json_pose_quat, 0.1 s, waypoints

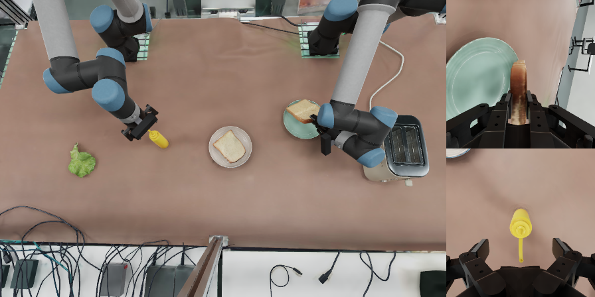R 526 -289 224, 0 0 -100, 76 -65 0, 85. L 468 399 124, -72 -40 -57, -50 -27 82, 17. Camera 824 43 1046, -25 -4 -97, 1 100 -4
{"right": {"position": [0.526, -0.289, 0.224], "rotation": [0.001, -0.909, -0.417, 0.000], "gripper": 0.085}, "left": {"position": [0.468, 0.399, 0.124], "rotation": [0.399, 0.763, -0.452, -0.233], "gripper": 0.017}}

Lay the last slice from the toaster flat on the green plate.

{"right": {"position": [0.526, -0.289, 0.225], "rotation": [0.001, -0.910, -0.415, 0.001], "gripper": 0.084}, "left": {"position": [0.468, 0.399, 0.106], "rotation": [0.398, 0.763, -0.453, -0.233], "gripper": 0.040}}
